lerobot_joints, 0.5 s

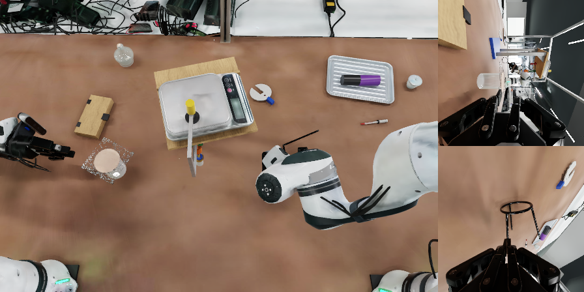R joints 16 15 36 -139 -64 119 16, 375 -274 89, 46 -49 -74, 87 7 49, 5. L joints -4 46 36 -121 -66 60 85, 383 498 126, -10 -100 0, 0 0 100, 31. Camera 3 0 1023, 42 2 -91, 3 -100 -1
{"right_j1.pos": 16.2, "right_j2.pos": 15.1, "right_j3.pos": 36.2, "right_j4.pos": -138.5, "right_j5.pos": -63.7, "right_j6.pos": 119.4, "right_j7.pos": 15.8, "right_grip.pos": 5, "left_j1.pos": -3.5, "left_j2.pos": 45.7, "left_j3.pos": 36.0, "left_j4.pos": -121.4, "left_j5.pos": -66.2, "left_j6.pos": 59.9, "left_j7.pos": 85.1, "left_grip.pos": 35}

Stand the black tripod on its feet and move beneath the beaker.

{"right_j1.pos": 15.9, "right_j2.pos": 15.5, "right_j3.pos": 36.2, "right_j4.pos": -138.2, "right_j5.pos": -63.0, "right_j6.pos": 120.0, "right_j7.pos": 15.5, "right_grip.pos": 21, "left_j1.pos": -3.9, "left_j2.pos": 47.1, "left_j3.pos": 33.5, "left_j4.pos": -122.0, "left_j5.pos": -67.7, "left_j6.pos": 62.4, "left_j7.pos": 86.2, "left_grip.pos": 34}
